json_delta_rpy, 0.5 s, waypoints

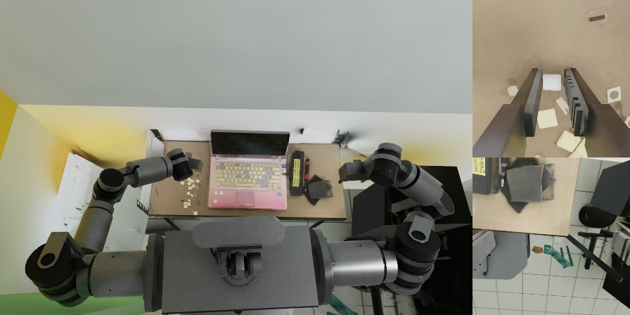R 298 -440 248, 1 1 -100, 2 -100 -1, 78. L 459 193 13, 17 -5 -98, -25 -97 0, 15. Camera -29 14 1351, 37 -3 -93, -4 -100 1

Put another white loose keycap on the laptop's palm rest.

{"right": {"position": {"x": 0.0, "y": -0.1, "z": 0.0}}, "left": {"position": {"x": -1.4, "y": -1.5, "z": 0.0}, "rotation": {"roll": -0.1, "pitch": 0.0, "yaw": -0.2}, "grip": 0.00}}
